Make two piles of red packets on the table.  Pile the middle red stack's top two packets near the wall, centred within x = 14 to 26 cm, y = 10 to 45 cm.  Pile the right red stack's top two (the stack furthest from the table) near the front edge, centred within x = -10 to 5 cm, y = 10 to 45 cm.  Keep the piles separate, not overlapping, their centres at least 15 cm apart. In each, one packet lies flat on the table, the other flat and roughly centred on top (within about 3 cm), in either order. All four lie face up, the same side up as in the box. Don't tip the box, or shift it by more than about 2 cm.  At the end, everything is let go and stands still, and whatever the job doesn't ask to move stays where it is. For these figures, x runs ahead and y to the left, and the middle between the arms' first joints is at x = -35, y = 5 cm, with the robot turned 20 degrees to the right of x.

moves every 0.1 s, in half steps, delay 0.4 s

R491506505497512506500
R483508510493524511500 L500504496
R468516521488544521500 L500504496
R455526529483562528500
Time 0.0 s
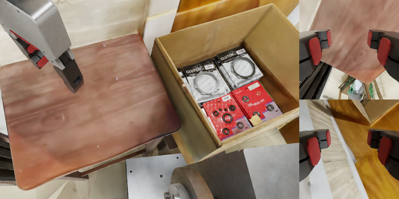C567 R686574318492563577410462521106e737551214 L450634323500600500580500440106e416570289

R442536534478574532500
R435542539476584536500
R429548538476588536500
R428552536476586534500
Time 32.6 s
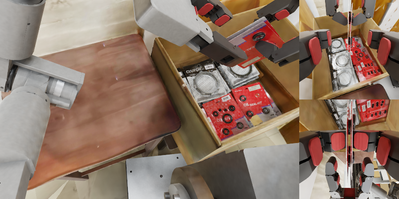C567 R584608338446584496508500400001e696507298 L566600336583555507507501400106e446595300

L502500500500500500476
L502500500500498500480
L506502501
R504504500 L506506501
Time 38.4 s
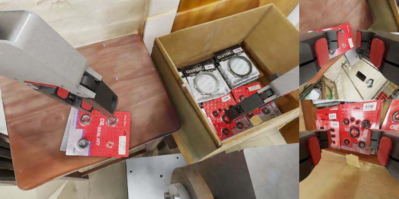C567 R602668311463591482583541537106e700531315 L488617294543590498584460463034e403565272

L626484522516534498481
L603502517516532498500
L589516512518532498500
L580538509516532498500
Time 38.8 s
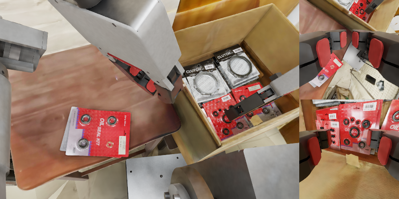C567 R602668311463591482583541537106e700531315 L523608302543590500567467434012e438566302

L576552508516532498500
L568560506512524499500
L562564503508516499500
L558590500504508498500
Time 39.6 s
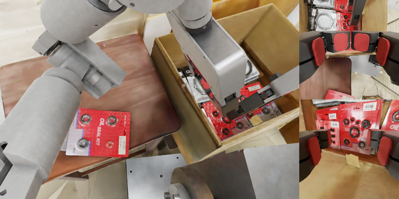C567 R602668311463591482583541537106e700531315 L559624307545589500534483407000e469580308

L524582499
L512540499
L502510500e509512493
Le508506497
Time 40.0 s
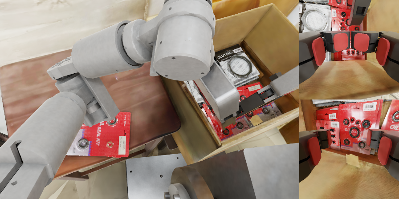C567 R602668311463591482583541537106e700531315 L570651305545589500533483407000e470597303

hold
hold
hold
R504504502 L512516497
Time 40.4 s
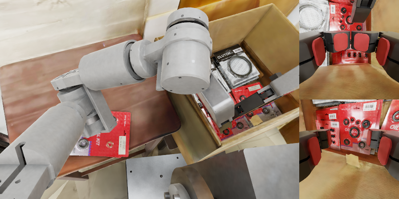C567 R602668311463591482583541537106e700531315 L572659306545589500534483407000e470604300

R506506505 L523532496
R508512505 L537554496
R511516507 L549572495e545556461
R515518510498500502500 L553578494e565576439
R517520510 L553578490498498500500
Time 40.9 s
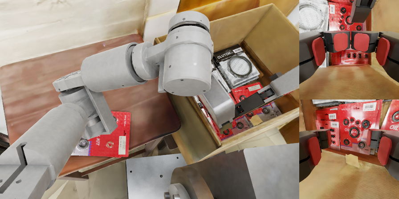C567 R602668311463591482583541538106e701531315 L574661306545589500533483407000e472606299

R515520508498500502500 L539562494
R513518508 L528546497
R509514505 L522534498500498500500e530526463
R506508503500500502500 L516528498e526522467
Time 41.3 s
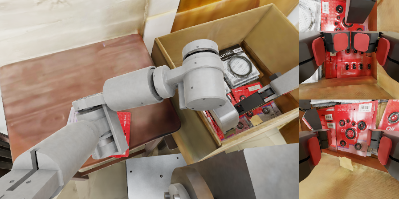C567 R605672313462591482583542538106e703534316 L584676305545589500534483407000e480617291

R504504500 L510522497
R500500500 L500500500500500500500
R500500500 L500500500
L498502486
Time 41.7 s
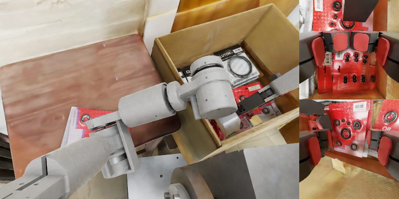C567 R607675314461590481582543537106e705537316 L589685305545589501535484408000e486624282

L497496492
hold
hold
hold
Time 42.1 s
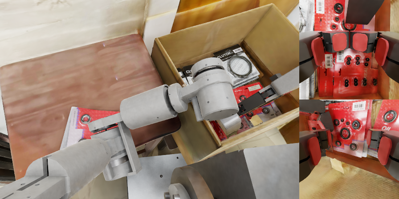C567 R607675314461590481582544537106e706538316 L590686306545589502536485408001e487625281

L500500500494500497500
L502500500488500497500
L502502500488502497500
L500504502489502495500
L500504500494500497500
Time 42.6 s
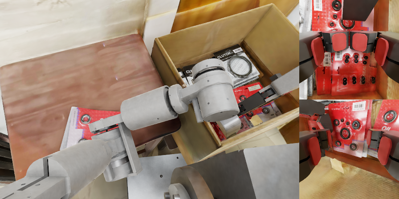C567 R607675314461590481582544537106e706538316 L589685305545589501535483408001e487625281

L502504500
L500506500
hold
L500502502
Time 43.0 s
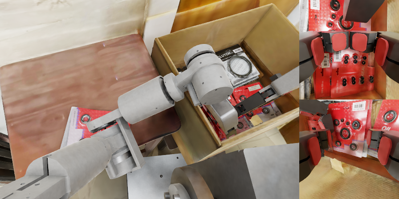C567 R607675314461590481582544537106e706538316 L590686305548588494534475409001e487624282

L500504502e491498505
L500504502e491498505
L498506500
L500506500
L500504502
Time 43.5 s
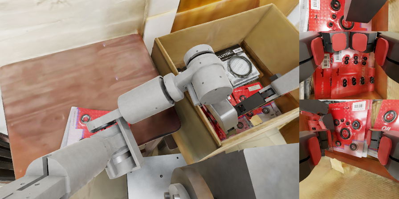C567 R607675314461590481582544537106e706538316 L590686305548588494534475409001e486624282

L500504502
L500506500
L500506502
L498506502
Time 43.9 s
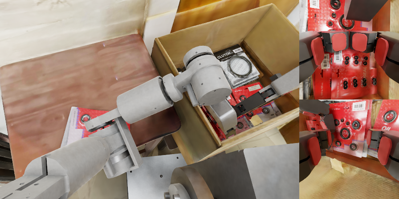C567 R607675314461590481582544537106e706538316 L590687305548588494534475409001e485624282

hold
L500504500
L500504500
L500504500
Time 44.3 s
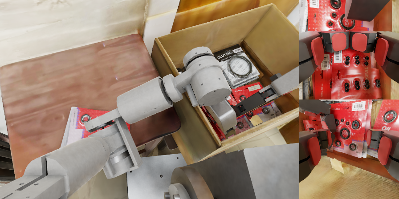C567 R607675314461590481582544537106e706538316 L590688305548587494534475409001e485624282

L500506500
L498504502
L498504502
L500504500
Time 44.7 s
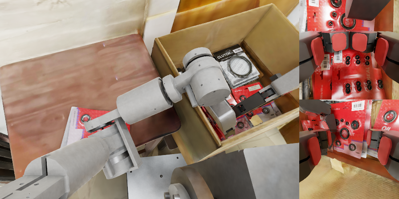C567 R607675314461590481582544537106e706538316 L590689305548587494534475409001e485625282

hold
hold
hold
hold
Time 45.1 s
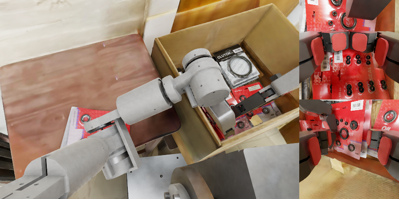C567 R607675314461590481582544537106e706538316 L590689305548587494534475409001e485625282

L498502500
L500504500
L500504502
L500504502
L500504500
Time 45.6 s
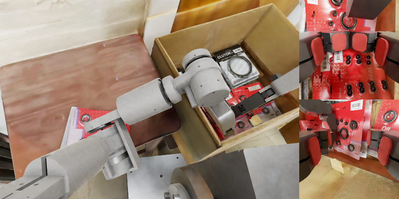C567 R607675314461590481582544537106e706538316 L590690305548587494534475409001e485625282

L500500500
L500500500
hold
hold
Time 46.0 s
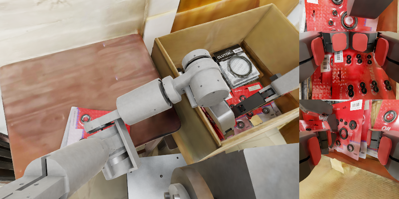C567 R607675314461590481582544537106e706538316 L590690306548587494534475409000e485625282

R502506500
R502512500500496500500
R502516500
R504520498500496500500
R502518498
R500514500
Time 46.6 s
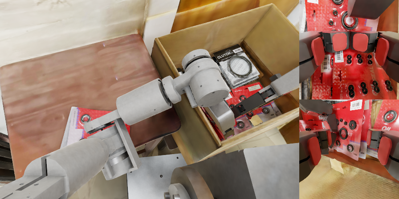C567 R608676315461590481582544538106e706538316 L590691306548587494534475409000e485625281

R496510500
R496508498
R496504498
R500500500500500500500
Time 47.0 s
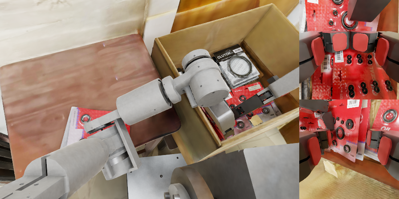C567 R608680314461590480581544539106e706541317 L590691306548587494534475409000e485625281

R500500500
R502508504
R506502505
hold
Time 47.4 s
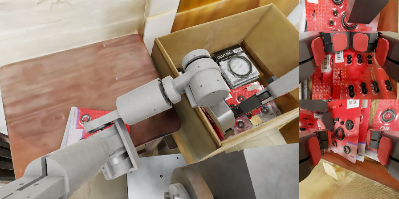C567 R608680314461590480581544538106e705541318 L590691306548587494534475409000e485625281

hold
hold
R500498500
R500496500
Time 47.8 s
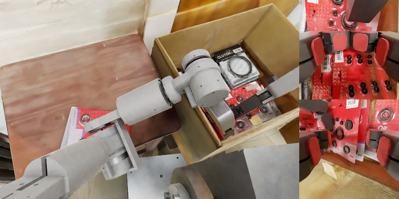C567 R608680315461590480581544539105e706542317 L590691306548587494534475409000e485625281

R500496498
R498496498
R496498498500498500500
R496498498
R496498498
R496498500 Le505506491
R496500498 Le505508491
R494500497
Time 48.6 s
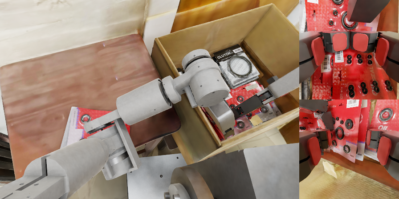C567 R608680314461590480581544539106e706541317 L590691306548587494534475409000e485625281

R494498497
hold
R496500498 L500498498
R496500498
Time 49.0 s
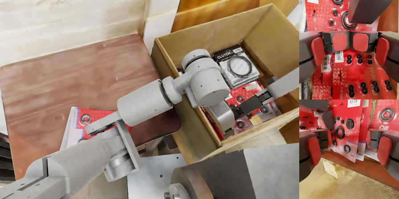C567 R608680314462590480581543540106e705541318 L590691306548587494534475409000e486626281

R494498497 L500498498
R494498499 L500498500
R494500499 L500498500
R494500497
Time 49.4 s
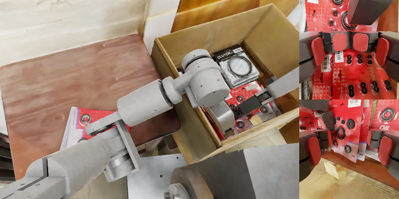C567 R607680314462590480581543540106e704541318 L590690306548587494534475409000e486626280

R500500500
R500500500
hold
hold
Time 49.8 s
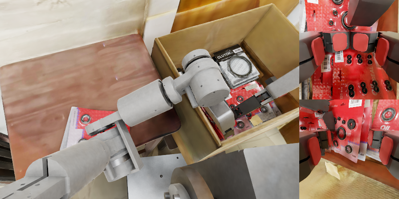C567 R607680314462590480581543539106e704541318 L590690306548588494534475409000e486626280

hold
R498498500
R498496502
R498494502
R500500500
R500500500
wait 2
R498496500
R498496500
R500496500
R500496500
R498496500
R500494502500502502500
R500494502 L500500500502498500500
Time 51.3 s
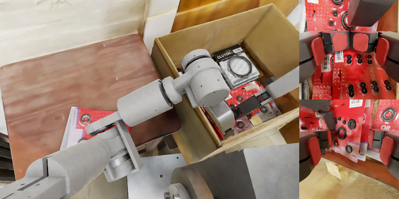C567 R607679313462590480581543540106e704541318 L590690306548588494534475409000e486626280

R498496500
R500496500
R500494500500500502500
R500496500 L500498500
